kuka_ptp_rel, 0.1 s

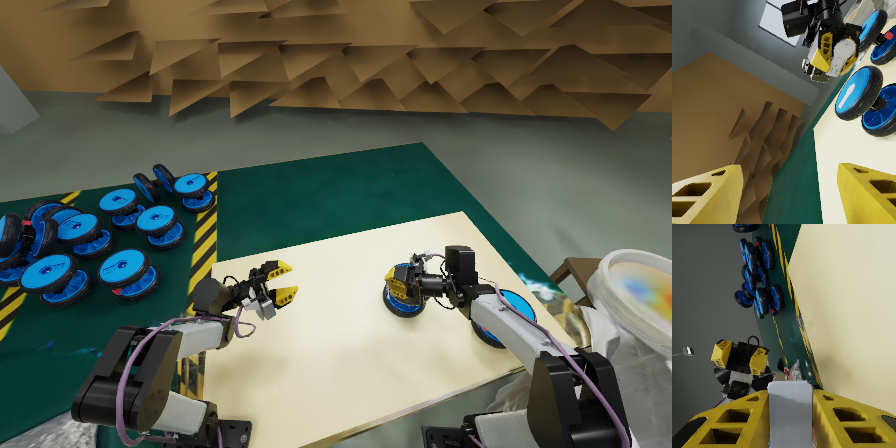R joints 7 84 51 -8 -62 60, 325 -122 203, 24 92 -30, -20 -26 -94, 22. L joints -5 87 26 79 67 45, 296 133 242, 30 -95 12, -44 -25 -87, 52. Camera -71 19 842, 68 1 -73, 3 -100 2

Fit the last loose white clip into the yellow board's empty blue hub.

R: PTP_REL {A1 -4.05, A2 -2.32, A3 1.05, A4 -6.91, A5 2.78, A6 -10.14}
R: GRIP(17.1)
L: PTP_REL {A1 5.08, A2 -1.62, A3 0.06, A4 0.52, A5 0.92, A6 -1.75}
L: GRIP(52.6)
